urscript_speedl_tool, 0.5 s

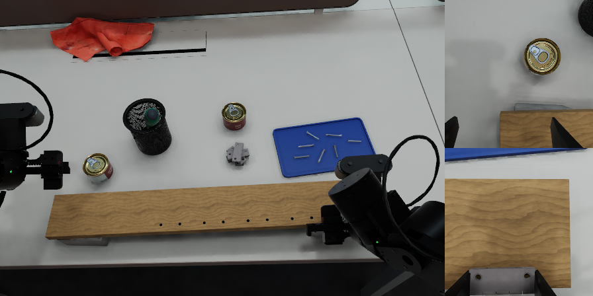R 178 619 235, -1 87 50, 100 0 3, 46. L -352 549 307, 1 88 48, 100 -1 -2, 66. Camera 691, -6 85 53, 100 7 0

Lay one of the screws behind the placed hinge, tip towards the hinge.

speedl(in_tool([0.009, 0.002, -0.018, 0.00, 0.00, 0.00]), a=5) # right
rq_move(87) # right
speedl(in_tool([0.000, 0.000, 0.000, 0.00, 0.00, 0.00]), a=5) # left
rq_move(62) # left
